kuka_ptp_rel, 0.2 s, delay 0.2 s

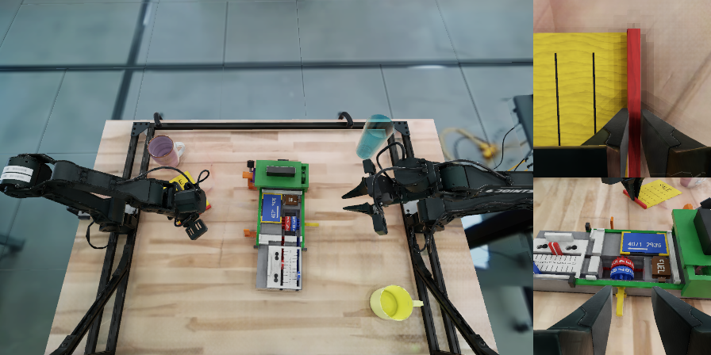R joints -2 39 32 -27 -3 -2, 6 -196 196, -1 85 -53, 100 1 -1, 26. L joints 1 76 29 -31 -8 -32, 31 245 14, 16 -21 -96, -82 -57 -1, 8. Camera -262 10 937, 42 0 -91, 0 -100 -1

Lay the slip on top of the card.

R: GRIP(25.5)
L: PTP_REL {A1 -0.01, A2 -1.11, A3 1.48, A4 -2.75, A5 -0.01, A6 0.00}
L: GRIP(0.0)
